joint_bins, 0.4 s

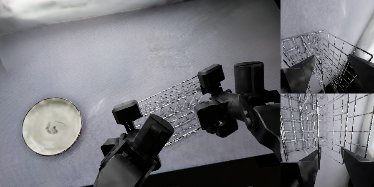R joints -5 77 50 -30 -17 -104, 336 -229 110, 54 25 -80, 79 16 59, 37. L joints -52 95 65 -27 -21 -142, 300 -37 108, 59 -19 -78, 81 16 57, 72. Camera 150 -4 757, 34 -8 -94, -24 -97 0

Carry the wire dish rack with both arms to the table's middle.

128 126 135 119 128 128 0 128 127 128 128 129 128 0
